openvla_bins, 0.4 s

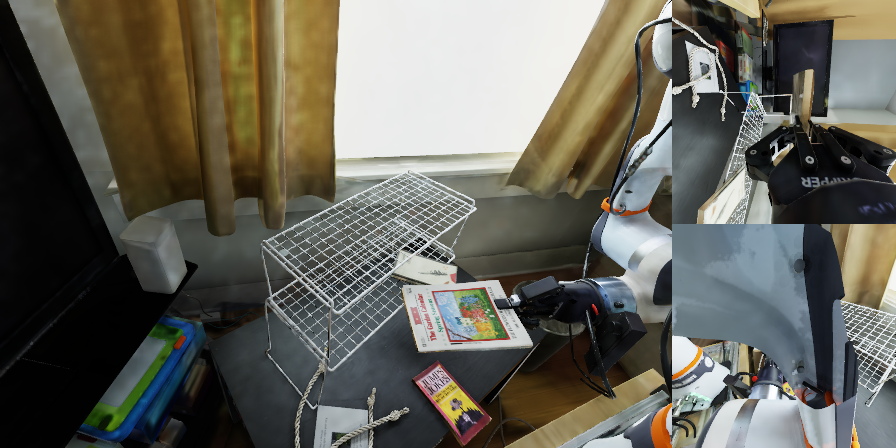R 305 154 603, -100 5 -3, -2 -78 -63, 12. Camera 868, 7 -78 -62

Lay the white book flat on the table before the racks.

138 155 162 129 130 112 1
